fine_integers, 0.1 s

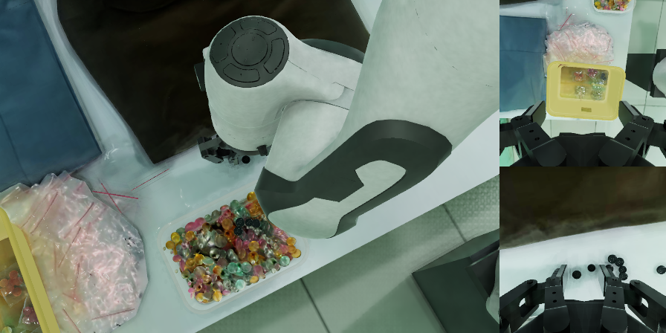R 339 -45 22, 0 0 -100, -20 -98 0, 38. L 324 308 313, -1 -1 -100, -100 -2 1, 85. Camera 138 66 854, 21 -12 -97, -48 -88 0
33874,-4493,2219,31222,-3160,-13,3815,32374,30796,31270,22309,-21906,-76,8494

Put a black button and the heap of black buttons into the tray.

33906,-4485,2219,31237,-3179,5,3418,32372,30796,31268,22309,-21905,-76,8492
